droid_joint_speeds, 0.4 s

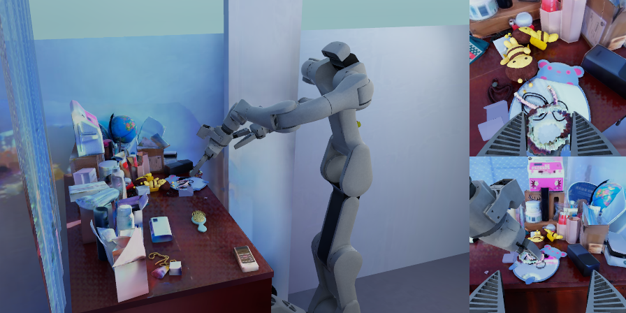R joints -143 5 8 -166 4 -24 6, 356 -263 167, 93 -1 -37, -2 -100 -1, 118. L joints -5 7 93 -88 -121 26 61, 549 -208 74, 51 -29 -81, -49 -87 0, 64. Camera 1048 1688 853, -32 -88 -34, -94 34 0

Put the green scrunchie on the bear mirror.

[0.00, 0.00, 0.00, 0.00, 0.00, 0.00, 0.00, 0.01, -0.02, -0.08, 0.25, 0.13, 0.02, -0.18, -0.18, 0.56]
